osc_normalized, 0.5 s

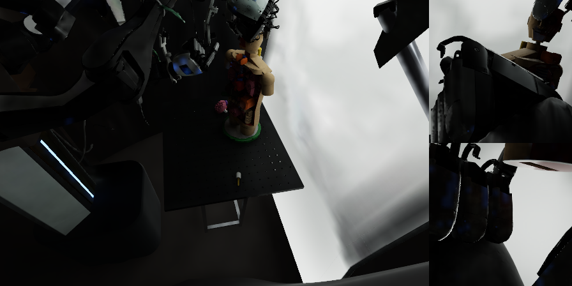R 590 18 373, 61 65 -46, -75 66 -6, 62, tips 48 123 77, 53 37 82, 28 80 14, 41 79 -2, 54 79 -14. L 491 199 265, 84 52 -16, 54 -78 31, 76, tips 35 -126 76, 36 -24 81, 23 -73 15, 37 -72 0, 52 -72 -12. Camera 352 -564 630, 14 64 -76, 97 -23 -2

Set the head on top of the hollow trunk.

[-0.002, 0.002, -0.027, 0.000, 0.004, -0.001, 0.06, 0.000, 0.000, 0.000, 0.000, 0.000, 0.000, 0.000, 0.000, 0.000, 0.000, 0.000, 0.000, 0.000, 0.000, 0.000, 0.000, 0.000, 0.000, 0.000, 0.000, 0.000, -0.65, 0.000, 0.000, 0.000, 0.000, 0.000, 0.000, 0.000, 0.000, 0.000, 0.000, 0.000, 0.000, 0.000, 0.000, 0.000]
